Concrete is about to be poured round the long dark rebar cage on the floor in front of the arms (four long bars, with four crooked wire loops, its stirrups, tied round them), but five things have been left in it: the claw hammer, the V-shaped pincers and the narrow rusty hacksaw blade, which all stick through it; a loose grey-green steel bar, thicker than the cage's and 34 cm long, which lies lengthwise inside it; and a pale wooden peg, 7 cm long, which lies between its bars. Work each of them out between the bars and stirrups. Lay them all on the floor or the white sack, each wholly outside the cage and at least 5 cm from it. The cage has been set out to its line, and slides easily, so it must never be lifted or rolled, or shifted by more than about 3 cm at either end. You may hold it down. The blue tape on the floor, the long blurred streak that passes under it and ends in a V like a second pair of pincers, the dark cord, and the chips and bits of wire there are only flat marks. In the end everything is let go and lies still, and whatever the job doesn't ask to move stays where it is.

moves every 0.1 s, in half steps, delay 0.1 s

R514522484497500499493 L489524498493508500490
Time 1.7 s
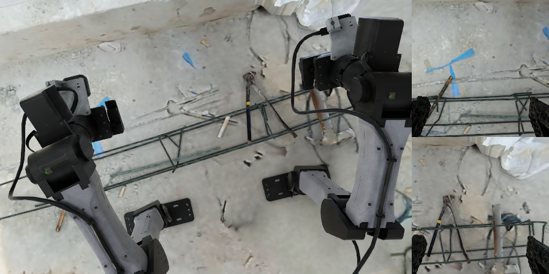C585 R563677310490588546597498525094 L439680280489589544597500525094

R527544468494498499493 L479548492486516500490
R534558457 L471566492481522500495
R532550454500494500492 L468570494481528500490
R527544457504488502493 L470568498483532499490
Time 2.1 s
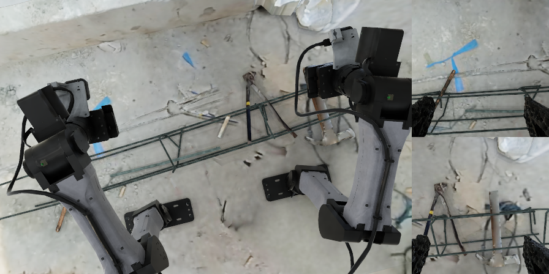C585 R568686305493591540598498522086 L436688278491593536598502521083

R525546461504486502500 L471564499484532501495
R525550461502486503492 L471566499483534499490
R522552460502486503492 L470566498483534499490
R520550461504484502500 L468566494483532499494
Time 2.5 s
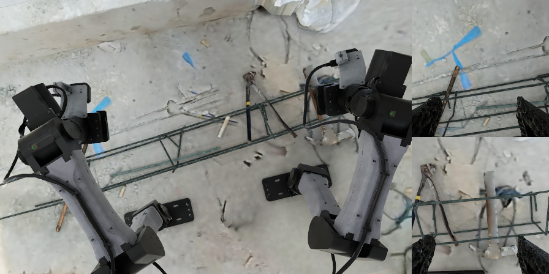C585 R575696297493593537598499522076 L431699276495597526600503508070

R520552461504484502493 L467568493483532499489
R520552461504484502493 L466570491481534500489
R521552463502484503500 L465570489479532501495
R520554464502482503492 L464572488478532502490
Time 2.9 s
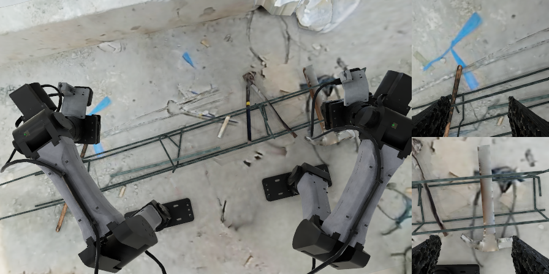C585 R581705290493594534597499522067 L427708276500598518600501495057

R520554464503482501492 L462572484476532503490
R518554465503482501500 L462570481476530503494
R515554471506482501500 L464574480481526503495
R512554481506484501500 L467572481484522501495
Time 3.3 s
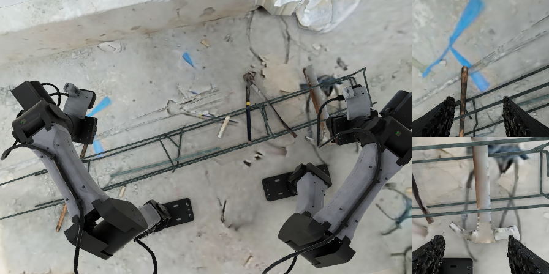C585 R587717282492595530597500524060 L421721275502600507598500480046

R506550487507484503500 L469566482487516501500
R500530496508486502500 L475546487489512502500
R498524504510488501500 L481538488494510502500
R494524506509490504500 L485534488496506500500
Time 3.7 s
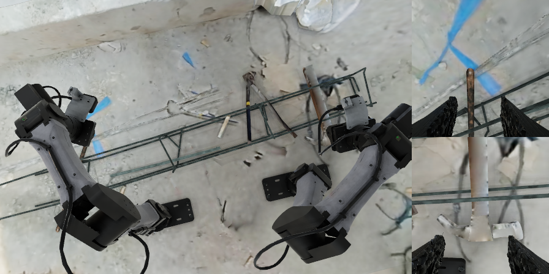C585 R590725278492596528596500527060 L417730274501600502596500473043

R492526505508492505500 L488536484494504499500
R492520505508494505500 L490534485493502497500
R490516506508494505500 L491530486493504497500
R490516506507496507500 L493528485494502499500
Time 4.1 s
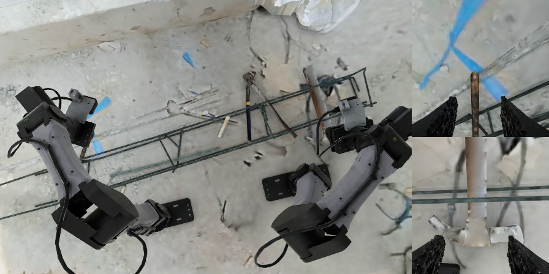C585 R591729278492595529596499529060 L416734274500600502596500472043

R489516505507496507500 L495526484493502497500
R489516505505496508500 L494526483493502497500
R489514505505496508500 L493524485493502497500
R486510504505496508500 L496520483493502497500
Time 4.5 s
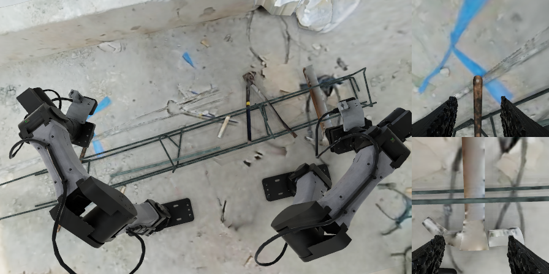C585 R592731278493595530596498529060 L415736274500600503596501472043

R486506504505496508500 L499514484493502497500
R483502504504496510500 L502510485493502497500
R483502504504498510500 L502510485493502497500
R482502502504498510500 L503510482492502495500
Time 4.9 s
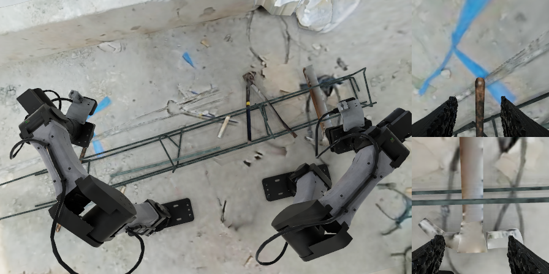C585 R592733279493595530595497530060 L414738274500600503596501472043

R482502502504498510500 L503508482491502496500
R482502502504498510500 L503508482491502496500
R482502502504498510500 L503508482492502495500
R482502502504498510500 L504508483492502495500
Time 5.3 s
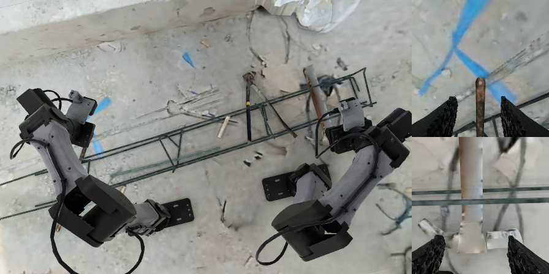C585 R592733279493595530595497530060 L414738274499600503596502472043

R482500502504498510500 L504508483492502495500
R481500500504498510500 L504508483492502495500
R484500501503498508500 L504508483492502495500
R486500500501498509500 L504508483492502495500
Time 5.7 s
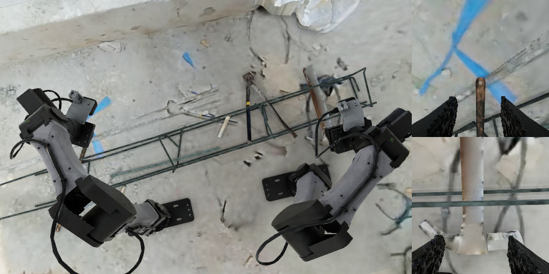C585 R592733279493595531595498530060 L414738274499600503596502472043

R485502498500498507500 L504508483492500495500
R486500500500498507500 L505504485493500497500
R486500500502498506500 L507502489495500496500
R487500499502498506500 L507500489
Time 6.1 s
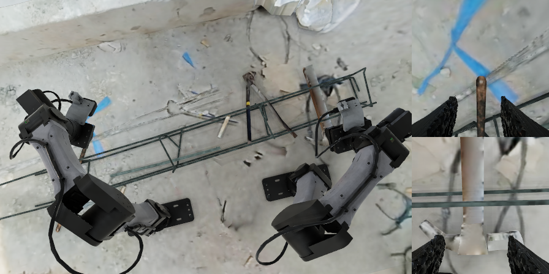C585 R592733279492595531595498530060 L413739273500600502596501471043

R487500499502498506500 L508500490
R487500499500498507500 L508500490
R486500500500498507500 L508500490
R486500500500498507500 L508500490
R487500499502498506500 L508500490
R487500499502498506500 L509500492
R487500499502498506500 L506500494
R486500500502498506500 L505500497
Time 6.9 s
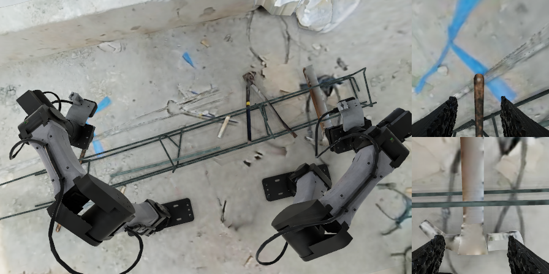C585 R592733279492595531595498530060 L414739272500600501596500471043

R486500500500498507500
R485500498500498507500
R487500499500498507500
R487514501502498506500 L501510497
R486526504502498506500 L501520497
R485538507502498506500 L498530497
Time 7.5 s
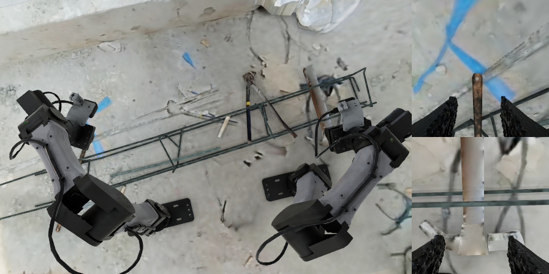C585 R592734279492595531595498530060 L414739272501600500596499471043

R489538512502498506500 L493534500
R492538517503498505500 L485532507503500505500
R493538519 L483532511506500506500
R493538519 L483530511507500507500
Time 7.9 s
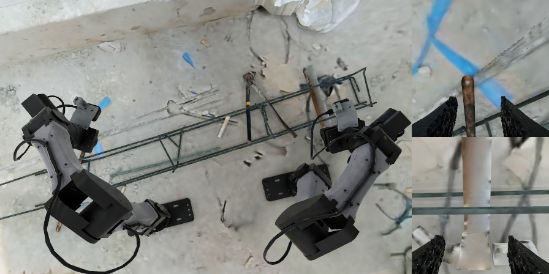C585 R591740279491595530595500531060 L415744270504600497596495472043

R493536519 L483532511507500507500
R495524515505500504484 L481522512507502507488
R496510512504500502484 L483512513507502507488
R495502510504500502492 L484506515507500507493
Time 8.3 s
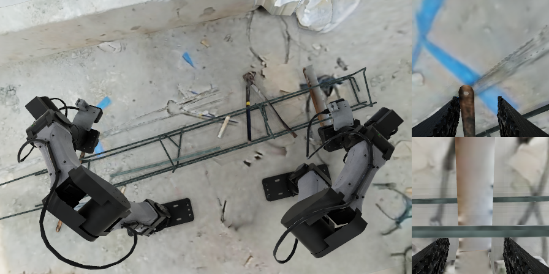C585 R591746281490595530595500531052 L415748269504600497596495471037

R490500506 L487502513506500506500
R488500503 L488504510503500505500
R488502500502500506500 L489502509503500505500
R488502500502500506460 L489502509503500505470
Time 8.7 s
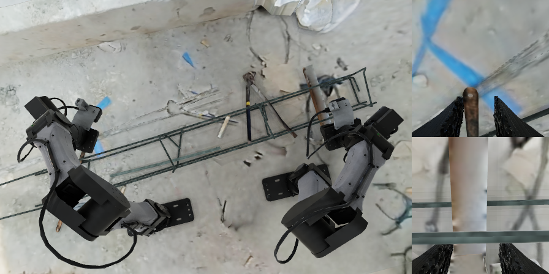C585 R591746282492595531595498531045 L414748270503600498596496471031

R488502500502500506460 L489500509506500506470
R492500503500500504473 L490500511506500506489
R492500503500500504472 L490500511505500504490
R492500503500500504472 L490500511505500504490
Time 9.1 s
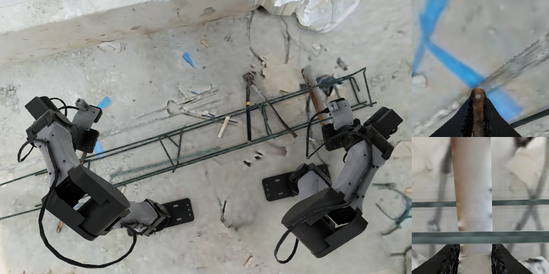C585 R591746281491595531595499531029 L414749270503600497596496471011

R492500503 L490500511505500504490
R496486490 L493490523505500504490
R502472477 L496480535505500504490
R522468467502496503490 L507476555506500506490
R538464459504492502490 L515472569503502505490
R556462465506482498490 L533478578502504503490
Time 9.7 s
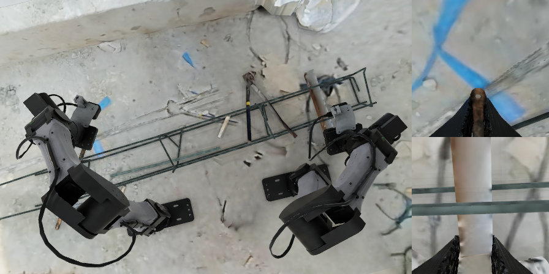C585 R593746277490595529596502528029 L414747273502600499595498470011

R567466474508474497490 L541484583501504502490
R550468489511474498490 L534490561
R544472484512474497490 L534490564501498502490
R542472473512478500490 L537490569501498502490
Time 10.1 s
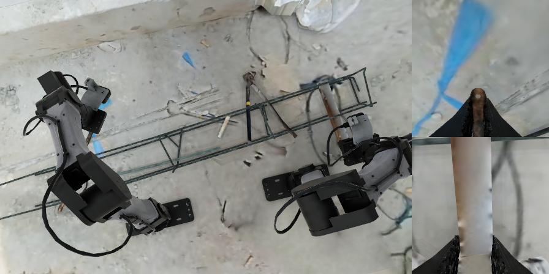C585 R602745270489596527595503530029 L419746284501600499594498465011

R533474477511482502490 L531490563
R532474468510492501490 L537490569503502501490
R529476456510500501490 L538490568501502502490
R519476459509504504490 L531490561
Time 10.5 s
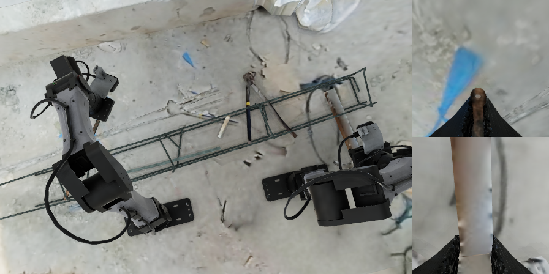C585 R611745263490596527594500533029 L425746293501600499593498463011

R519478452509508504490 L545490564503504501490
R519478448509508504490 L550490563500506500490
R513478454510506505490 L544490558503506501490
R518478458509508504490 L553492561503512501490
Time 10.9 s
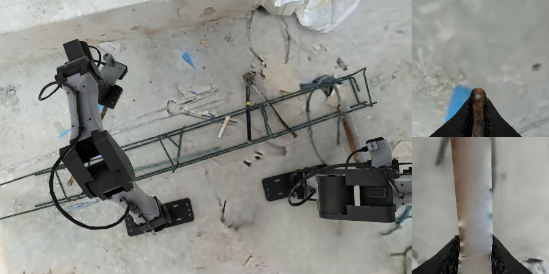C585 R616745253493596529597500524029 L430745303501600499591498459011

R519478462509510504490 L560492557500516500490
R513478473509510506490 L553492557503514501490
R513478483509520506490 L563494557503518501490
R510476496509526504490 L566494555500520500490
